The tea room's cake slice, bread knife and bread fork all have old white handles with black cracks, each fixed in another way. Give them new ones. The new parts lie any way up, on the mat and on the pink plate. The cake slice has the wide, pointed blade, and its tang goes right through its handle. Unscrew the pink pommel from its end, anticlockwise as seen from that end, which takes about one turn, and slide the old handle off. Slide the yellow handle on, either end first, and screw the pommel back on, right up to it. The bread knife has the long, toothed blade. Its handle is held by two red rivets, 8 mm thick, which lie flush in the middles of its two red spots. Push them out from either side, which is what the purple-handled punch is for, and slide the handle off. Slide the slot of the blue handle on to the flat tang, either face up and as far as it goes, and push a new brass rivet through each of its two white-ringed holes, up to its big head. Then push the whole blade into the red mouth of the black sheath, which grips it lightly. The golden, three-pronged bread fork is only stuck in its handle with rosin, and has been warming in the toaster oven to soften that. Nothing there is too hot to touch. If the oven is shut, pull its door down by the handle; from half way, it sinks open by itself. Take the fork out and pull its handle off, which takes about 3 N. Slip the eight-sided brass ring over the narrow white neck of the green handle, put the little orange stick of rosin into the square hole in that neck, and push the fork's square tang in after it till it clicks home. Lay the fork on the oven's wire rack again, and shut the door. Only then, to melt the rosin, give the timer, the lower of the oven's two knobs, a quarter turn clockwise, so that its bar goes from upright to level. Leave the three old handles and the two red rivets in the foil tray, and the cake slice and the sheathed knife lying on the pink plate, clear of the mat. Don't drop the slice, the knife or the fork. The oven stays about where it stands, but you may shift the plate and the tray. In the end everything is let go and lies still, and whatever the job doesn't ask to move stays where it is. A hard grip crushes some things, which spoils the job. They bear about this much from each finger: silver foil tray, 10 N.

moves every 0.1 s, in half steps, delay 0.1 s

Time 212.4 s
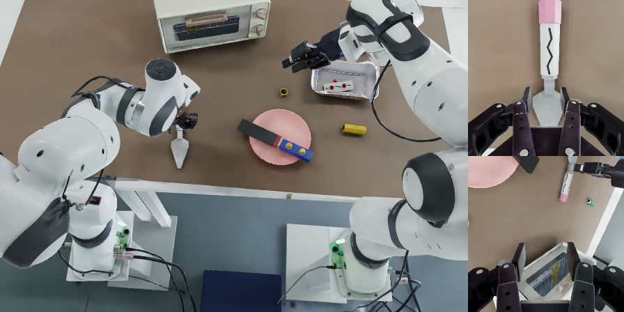C568 R542727407426568499434428479048e599644294 L461774378499600503600501502042e413648286

L510536501
L508530499
L508530499
L508530499
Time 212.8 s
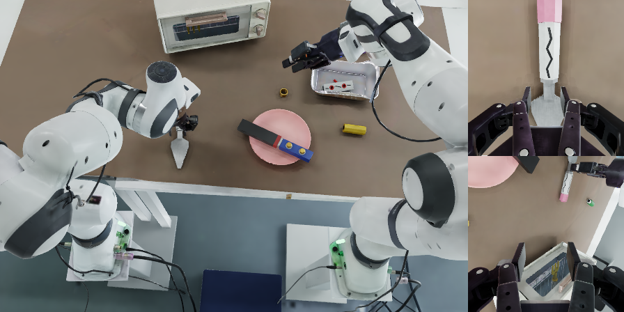C568 R542727407426568499434428479048e599644294 L461777378499600503600501502042e414647289

L508530499
L508526499
L508524499
L508522501
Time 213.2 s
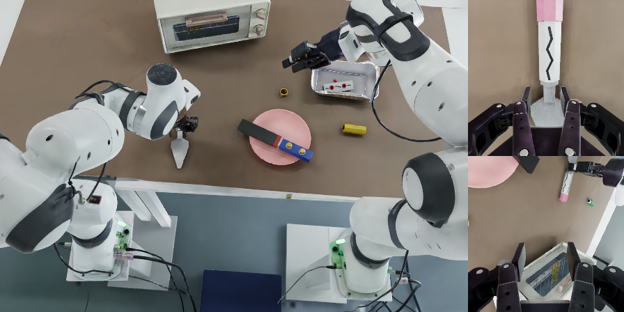C568 R542727407426568499434428479048e599644294 L461779378499600503600501502042e414646291

L508520501
L508516499
L508514499
L508514499
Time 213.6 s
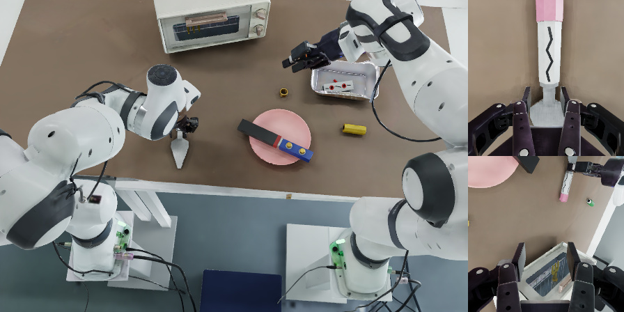C568 R542727407426568499434428479048e599644294 L461780378499600502600501502042e414646292

L508512499
L508512499
L506510500
L504504502
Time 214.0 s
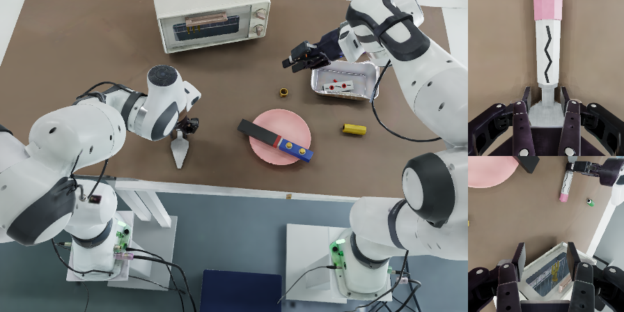C568 R542727407426568499434428479048e599644294 L462781378500600501600500502042e414646294

L504500502
L502496504
L502494504
L500494502
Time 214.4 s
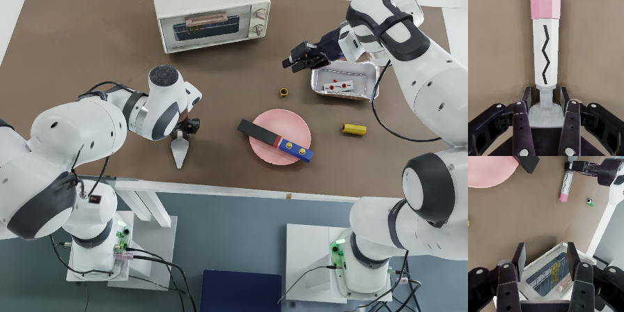C568 R542727407426568499434428479048e599644294 L462782378500600501600500502042e415646296

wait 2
L496498498
L496498498
L496498498
L496498498
L496498498500498502460
